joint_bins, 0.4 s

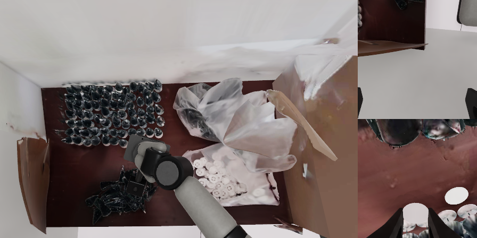R joints -38 14 -51 -73 -69 -28 -64, 513 3 30, 22 5 -97, 26 96 10, 22. L joints -146 92 -126 -142 18 38 -61, 233 206 329, 28 -1 -96, -96 -1 -28, 89. Camera 433 -91 846, 20 2 -98, 2 -100 -2

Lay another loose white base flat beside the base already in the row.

128 120 129 139 123 125 135 53 128 128 128 128 128 128 128 252
